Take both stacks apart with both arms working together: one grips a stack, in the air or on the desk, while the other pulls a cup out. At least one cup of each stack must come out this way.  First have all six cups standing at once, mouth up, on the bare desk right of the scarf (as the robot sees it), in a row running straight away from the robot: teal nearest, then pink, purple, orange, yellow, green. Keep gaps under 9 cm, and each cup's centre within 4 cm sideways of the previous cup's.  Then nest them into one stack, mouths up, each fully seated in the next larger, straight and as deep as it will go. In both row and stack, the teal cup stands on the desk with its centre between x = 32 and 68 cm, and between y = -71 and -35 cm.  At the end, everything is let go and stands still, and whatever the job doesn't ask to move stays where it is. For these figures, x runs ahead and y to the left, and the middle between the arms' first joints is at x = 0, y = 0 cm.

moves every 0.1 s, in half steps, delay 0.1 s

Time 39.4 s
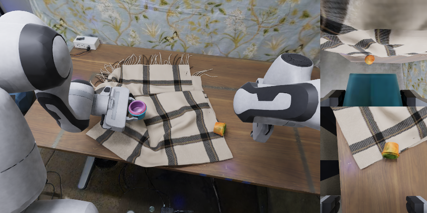C553 R583651347500600500525500597079e567532251 L481666373597523499501502600065e437550315

L593492457503504508500
L593492457505504507500
L593492457505506507500
L591492457505506507500
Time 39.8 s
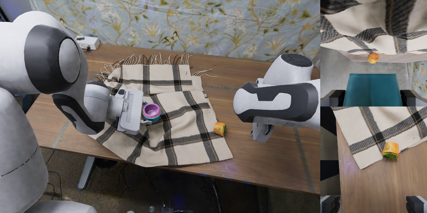C553 R583651347500600500525500597079e567532251 L496666369597523496504502600065e442549314

L591494457503506508500
L589494457503506508500
L589494457503506506500
L589494459503504506500
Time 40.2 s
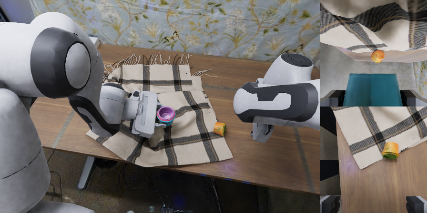C553 R583651347500600500525500597079e567532251 L510666365597523492508502600065e447549313

L590496463505504505500
L590498465505506507500
L591500469505506507500
L593500473505506505500
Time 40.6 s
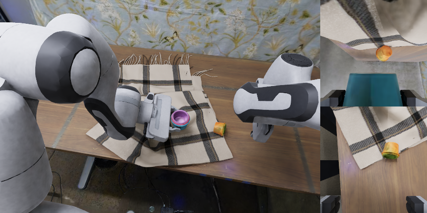C553 R583651347500600500525500597079e567532251 L523666360597523489511502599065e451549312

L596502477503506506500
L598506476503506506500
L598510478501506506500
L600512480501506504500
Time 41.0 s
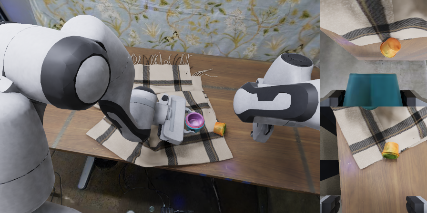C553 R583651347500600500525500597079e567532251 L537664356596524486514500599065e456550311

L600514480499506504500
L600514482499506504500
L600514482499506504500
L601512484499506504500
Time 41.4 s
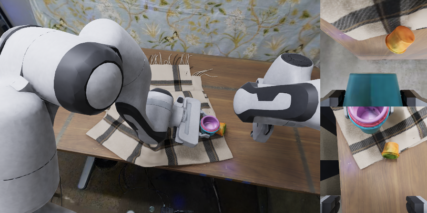C553 R583651347500600500525500597079e567532251 L551665353596524483518499598065e462552312

L603512484499504506500
L603512484499504506500
L599510484499504504500
L575508490
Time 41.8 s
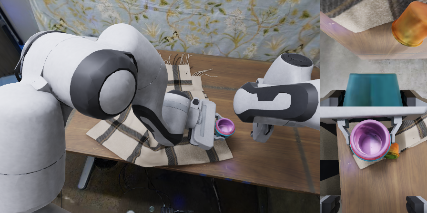C553 R583651347500600500525500597079e567532251 L565665350595524479522499598065e467556313

L566508493
L556508494499500504500
L552508495
L550506493499500506500
